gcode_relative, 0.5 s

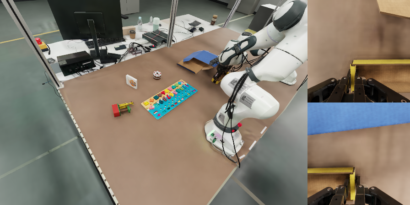R 308 -90 18, -1 0 -100, 6 -100 0, 18. L 294 104 17, -1 0 -100, 6 -100 0, 10. Camera -58 1153 752, 48 -46 -75, -63 -77 8

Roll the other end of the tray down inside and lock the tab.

T1 G91 G1 X4.7 Y0.5 Z45.4 A0.2 B-0.7 C0.0 S22.2
T2 G91 G1 X0.0 Y0.1 Z0.5 A0.0 B0.0 C0.0 S3.1
